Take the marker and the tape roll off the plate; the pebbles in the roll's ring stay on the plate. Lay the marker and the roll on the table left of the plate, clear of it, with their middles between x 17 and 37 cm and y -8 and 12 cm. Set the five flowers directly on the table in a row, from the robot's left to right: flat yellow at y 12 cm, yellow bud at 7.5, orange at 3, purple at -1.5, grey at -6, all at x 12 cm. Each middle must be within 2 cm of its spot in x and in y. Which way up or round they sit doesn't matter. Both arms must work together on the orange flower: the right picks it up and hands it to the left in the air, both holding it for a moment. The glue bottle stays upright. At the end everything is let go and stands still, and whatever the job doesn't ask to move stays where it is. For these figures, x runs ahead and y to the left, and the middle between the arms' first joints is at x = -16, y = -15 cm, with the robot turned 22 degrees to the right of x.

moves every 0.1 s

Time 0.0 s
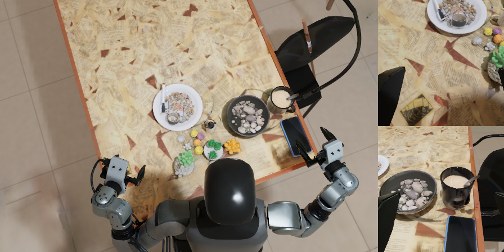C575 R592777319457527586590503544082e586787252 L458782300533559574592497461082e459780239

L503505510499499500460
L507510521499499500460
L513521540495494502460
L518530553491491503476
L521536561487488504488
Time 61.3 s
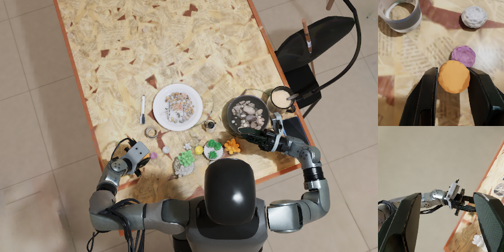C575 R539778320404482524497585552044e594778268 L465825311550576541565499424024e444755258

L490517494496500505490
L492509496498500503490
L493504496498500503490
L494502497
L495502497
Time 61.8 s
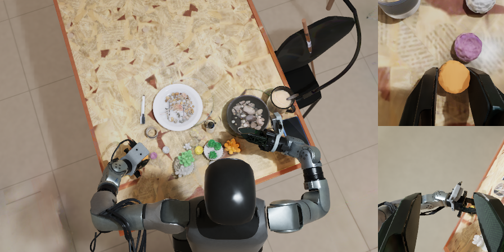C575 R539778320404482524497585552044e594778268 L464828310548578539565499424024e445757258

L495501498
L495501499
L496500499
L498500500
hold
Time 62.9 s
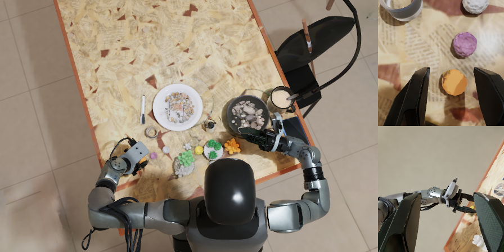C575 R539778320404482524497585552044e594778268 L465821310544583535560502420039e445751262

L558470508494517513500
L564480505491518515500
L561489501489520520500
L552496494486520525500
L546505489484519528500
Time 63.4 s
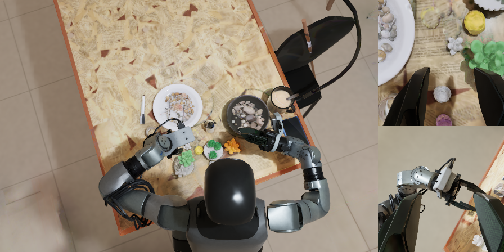C575 R539778320404482524497585552044e594778268 L494809318538590520535506407039e449760277

L545507491484519528500
L534517494488514523500
L525526495490510518500
L511529495493504510500
L506522501499502504500
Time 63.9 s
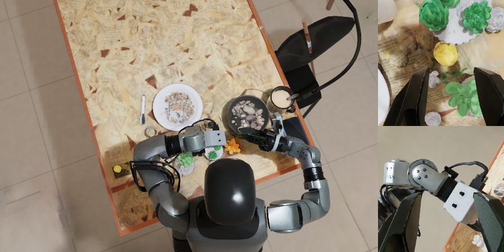C575 R539778320404482524497585552044e594778268 L511815315513599498513496401039e471763300

L500512505
L504503503
L505498504
L504498503
L504498503
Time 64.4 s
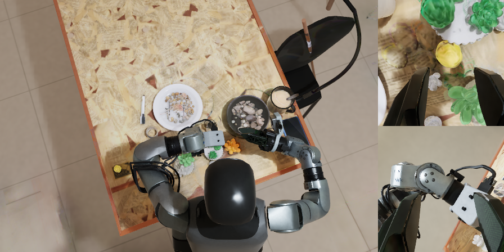C575 R539778320404482524497585552044e594778268 L510819316512599498514497401039e471764300

L504498503
L503498502
L502498502
L501499501e501495502
hold
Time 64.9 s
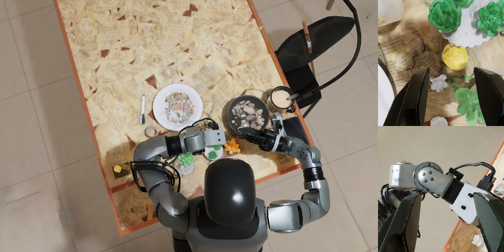C575 R539778320404482524497585552044e594778268 L511818317512599502513500401039e472764300

L500501496
L500501497
hold
hold
hold
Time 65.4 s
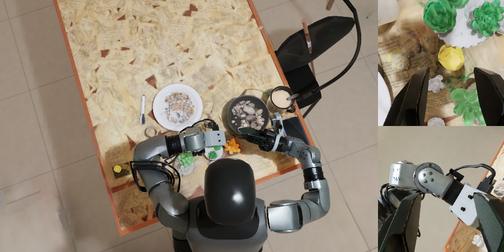C575 R539778320404482524497585552044e594778268 L511818316512599500513499401039e472763300

hold
hold
L500505500
L499511499
L500519499
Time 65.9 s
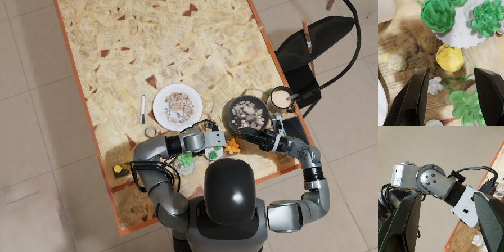C575 R539778320404482524497585552044e594778268 L511821316512599499513498401039e472764300

L500523500
L500521502
L500518502e502502500
L500513502e502499501
L500510498
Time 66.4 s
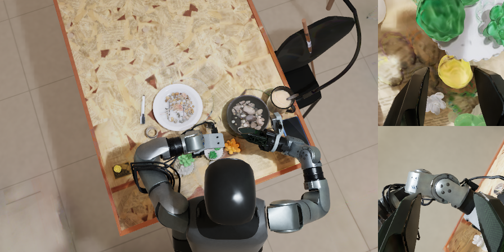C575 R539778320404482524497585552044e594778268 L510828316512599501513499401039e472766299

L500506498
L500503498
L500502498499501501462
L501502498499501500462
L500502498499501500476
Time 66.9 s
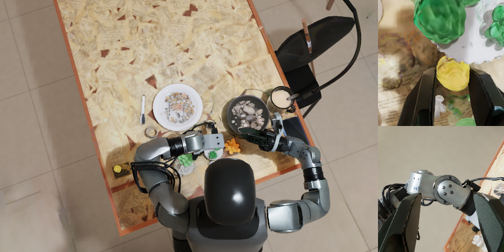C575 R539778320404482524497585552044e594778268 L510829316511599501513499401026e472766299

L500501499499500500476
L500501498499500500476
L499499498
L497497498
L496488498
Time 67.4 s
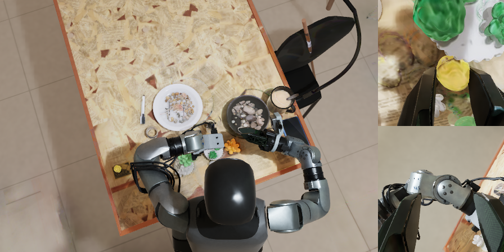C575 R539778320404482524497585552044e594778268 L510828316511599500513499401026e472766299

L496480499
L499473500
L501472500
L501482499
L501491499
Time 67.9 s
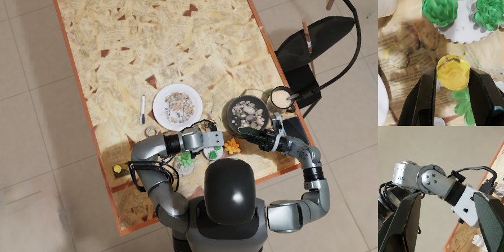C575 R539778320404482524497585552044e594778268 L509820316511599500513499401026e470761300

L500497500e500494502
L500497500e500494502
L501498500
hold
hold
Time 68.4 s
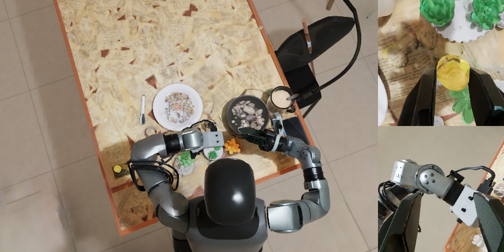C575 R539778320404482524497585552044e594778268 L509819316511599499513498401026e470760300

hold
hold
L500489501
L500479501501499500490
L485465497501494498490
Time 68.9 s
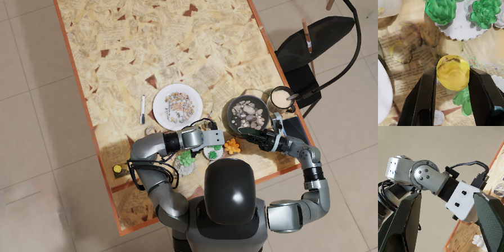C575 R539778320404482524497585552044e594778268 L509815316512599500514499401026e468757299

L471458493501490497490
L451467490502486495490e452470465
L445481485502487494490e448469448
L439494483502487493490
L444501482502489493490
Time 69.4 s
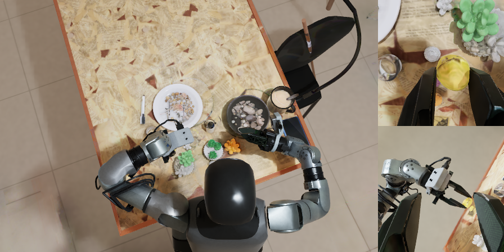C575 R539778320404482524497585552044e594778268 L483804311517598507539499408026e450745281

L440502487504489494490
L440501488504489493490
L440510490504489493490
L440519491504488494490
L454536492503488495490
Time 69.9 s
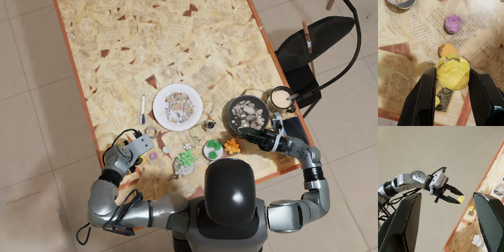C575 R539778320404482524497585552044e594778268 L460807306524596515555499417026e447736260

L464546493502488496490
L480547494501491498490
L487541495500493499490
L492529495500496500490
L493521496
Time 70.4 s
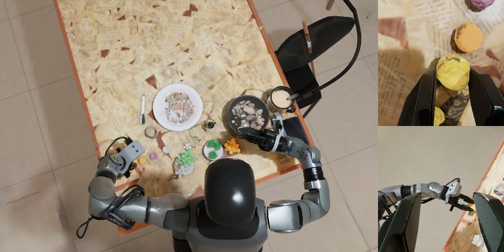C575 R539778320404482524497585552044e594778268 L453826305527594520563498422026e446744266

L493510495
L494505495
L494502494
L495502494
L495502494
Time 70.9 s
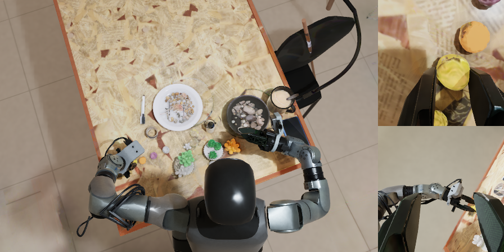C575 R539778320404482524497585552044e594778268 L452827305527594520563499423026e446745267

L495502494
L496502495
L498501497
L499500498
hold
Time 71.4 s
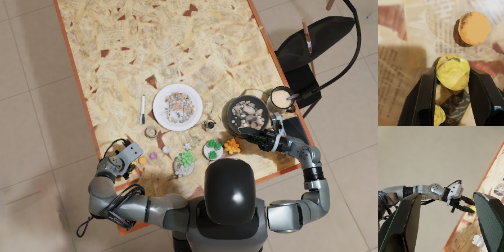C575 R539778320404482524497585552044e594778268 L451828304526595519564498423026e446745267

hold
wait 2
L500490500500500500519
L499479500500500500519
L497469499507494494516
L498465498514489487500
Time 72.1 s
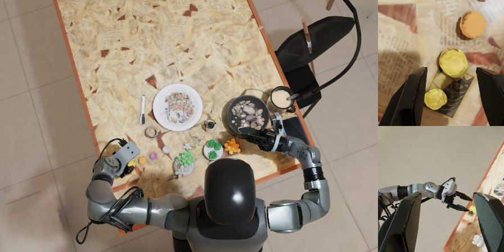C575 R539778320404482524497585552044e594778268 L449820303526593525568500427043e446740263

L496465497520484482500
L495466498522484480500
L492472498518487484500
L490477498513490489500
L493488498506494495500
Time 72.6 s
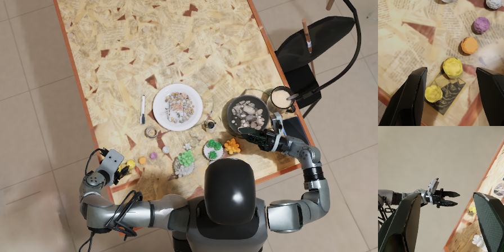C575 R539778320404482524497585552044e594778268 L447808302538577551580500440043e447735258

L496495498502497498500
L498500498
L498500498
L498501498
L498501498
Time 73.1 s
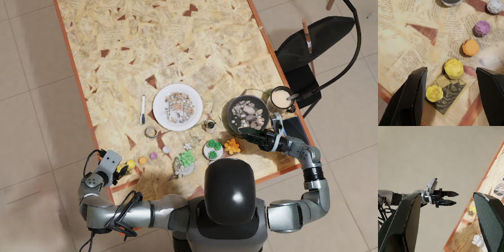C575 R539778320404482524497585552044e594778268 L446807302539575554582499442043e448735258

L499501498
hold
hold
hold
hold
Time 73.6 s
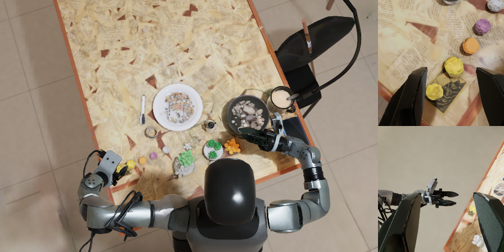C575 R539778320404482524497585552044e594778268 L446807302538575554582499443043e448735258

hold
hold
hold
hold
hold
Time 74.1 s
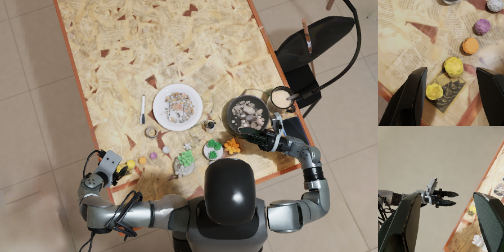C575 R539778320404482524497585552044e594778268 L446807302538575554582499443043e448735258

hold
hold
hold
hold
